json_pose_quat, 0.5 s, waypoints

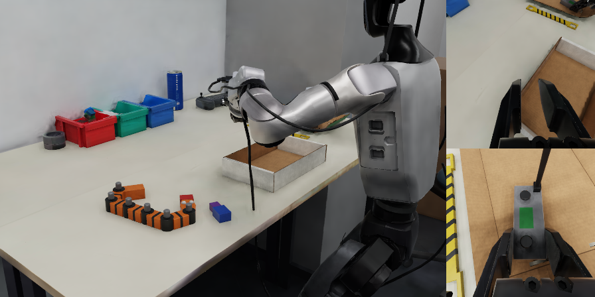R 375 -363 14, 70 -20 -69, -26 -97 2, 36. L 336 68 139, 45 -67 -59, -83 -56 0, 21. Camera -319 966 478, 58 -73 -35, -78 -62 0
{"right": {"position": [0.375, -0.363, 0.014], "rotation": [0.059, 0.911, -0.118, 0.390], "gripper": 0.036}, "left": {"position": [0.336, 0.068, 0.139], "rotation": [0.213, 0.789, -0.418, 0.397], "gripper": 0.021}}

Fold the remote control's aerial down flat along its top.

{"right": {"position": [0.363, -0.326, 0.071], "rotation": [0.033, 0.917, -0.067, 0.392], "gripper": 0.000}, "left": {"rotation": [0.213, 0.789, -0.418, 0.396], "gripper": 0.020}}
